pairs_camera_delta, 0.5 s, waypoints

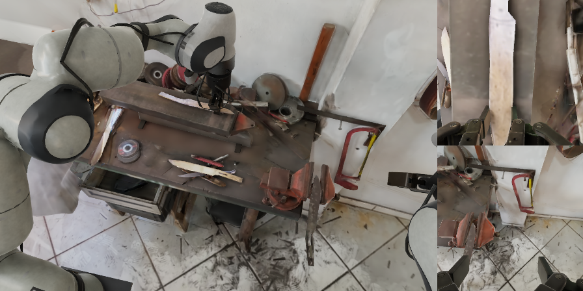R 413 81 619, 9 9 99, 98 15 -11, 88. L -1 -127 989, 0 57 82, 27 -79 55, 29. Camera 957, 0 -54 -84

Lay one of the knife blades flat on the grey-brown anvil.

L: position x=+5 y=-14 z=+10 rotation rx=+1.8 ry=+0.2 rz=+0.5 grip=-9
